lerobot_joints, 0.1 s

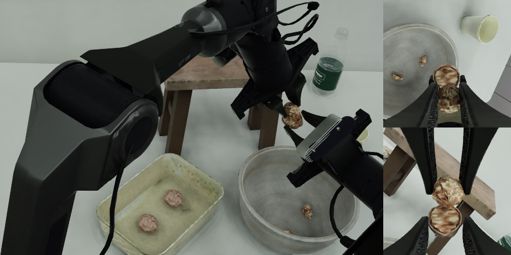R joints 48 91 -24 35 -55 -51, 322 -94 203, 92 34 -18, 38 -73 56, 31. L joints -43 110 -103 -17 58 -63, 330 -65 240, 17 -53 -83, 38 -74 55, 20. Camera -234 214 718, 72 -17 -68, -12 -98 13
{"right_j1.pos": 48.2, "right_j2.pos": 91.1, "right_j3.pos": -24.0, "right_j4.pos": 34.6, "right_j5.pos": -54.8, "right_j6.pos": -50.9, "right_grip.pos": 31, "left_j1.pos": -43.0, "left_j2.pos": 110.3, "left_j3.pos": -102.9, "left_j4.pos": -16.7, "left_j5.pos": 57.6, "left_j6.pos": -62.5, "left_grip.pos": 20}

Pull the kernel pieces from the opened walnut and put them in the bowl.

{"right_j1.pos": 43.2, "right_j2.pos": 89.6, "right_j3.pos": -25.1, "right_j4.pos": 30.2, "right_j5.pos": -51.0, "right_j6.pos": -45.4, "right_grip.pos": 19, "left_j1.pos": -42.1, "left_j2.pos": 104.1, "left_j3.pos": -92.3, "left_j4.pos": -18.1, "left_j5.pos": 53.7, "left_j6.pos": -60.3, "left_grip.pos": 9}
